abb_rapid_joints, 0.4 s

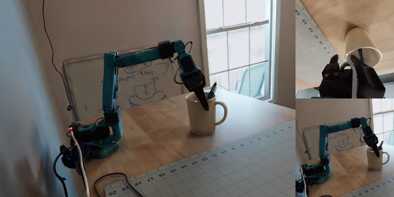R joints 25 13 -18 76 -87, 238 -119 93, 29 -14 -95, 43 90 0, 28. Camera -61 -523 274, 34 89 -29, 91 -39 -14
MoveAbsJ [25.3,12.7,-17.8,76.3,-87.3], vmax, fine, tool0;
g_MoveTo 27.6;

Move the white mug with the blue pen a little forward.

MoveAbsJ [25.6,12.1,-12.9,72.1,-87.3], vmax, fine, tool0;
g_MoveTo 0.0;
